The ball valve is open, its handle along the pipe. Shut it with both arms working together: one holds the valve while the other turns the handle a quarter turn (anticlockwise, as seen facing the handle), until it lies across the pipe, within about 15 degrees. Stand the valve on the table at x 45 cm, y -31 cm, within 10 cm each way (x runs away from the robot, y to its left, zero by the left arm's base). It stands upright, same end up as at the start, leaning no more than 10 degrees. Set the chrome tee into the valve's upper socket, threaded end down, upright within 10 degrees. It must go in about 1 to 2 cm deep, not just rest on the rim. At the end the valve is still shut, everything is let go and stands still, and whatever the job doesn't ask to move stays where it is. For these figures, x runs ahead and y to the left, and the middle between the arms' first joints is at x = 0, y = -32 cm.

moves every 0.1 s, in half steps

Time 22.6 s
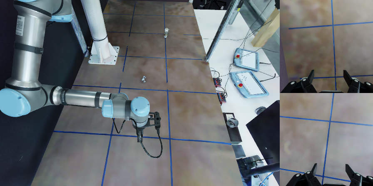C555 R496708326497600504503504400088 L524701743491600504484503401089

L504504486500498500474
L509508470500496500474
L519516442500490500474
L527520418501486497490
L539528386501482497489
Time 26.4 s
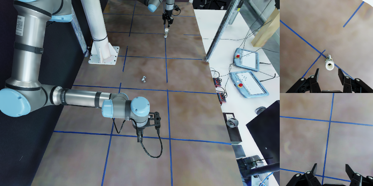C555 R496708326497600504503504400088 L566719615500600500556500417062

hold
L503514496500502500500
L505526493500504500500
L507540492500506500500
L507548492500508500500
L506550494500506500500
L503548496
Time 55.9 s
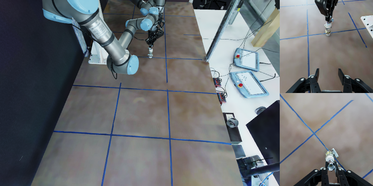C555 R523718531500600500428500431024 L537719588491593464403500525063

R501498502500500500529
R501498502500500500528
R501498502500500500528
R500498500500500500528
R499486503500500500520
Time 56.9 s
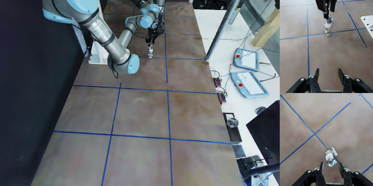C555 R523712531499600499428499431052 L537719588491593464403500525063

R501420502
R500426500
R500446500
R500464500
R500478500
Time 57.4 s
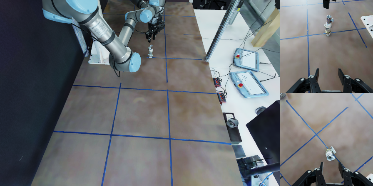C555 R523703531499600499428499431052 L537719588491593464403500525063

R503488501
R503492501
R503498501
hold
hold
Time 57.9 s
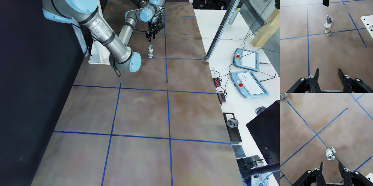C555 R523702531500600500428500431052 L537719588491593464403500525063

hold
hold
hold
R499504498
R499504498
hold
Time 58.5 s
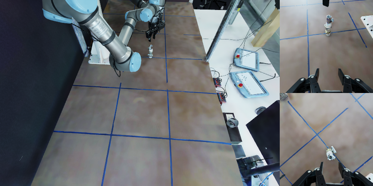C555 R523702531500600500428500430052 L537719588491593464403500525063

hold
hold
hold
hold
hold
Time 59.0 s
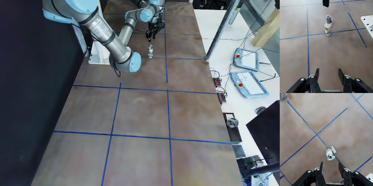C555 R523702531500600500428500431052 L537719588491593464403500525063

hold
hold
hold
hold
hold
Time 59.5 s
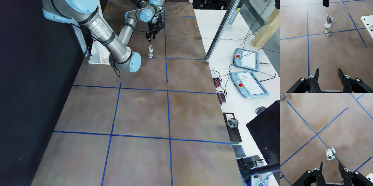C555 R523702531499600500428499431052 L537719588491593464403500525063

done
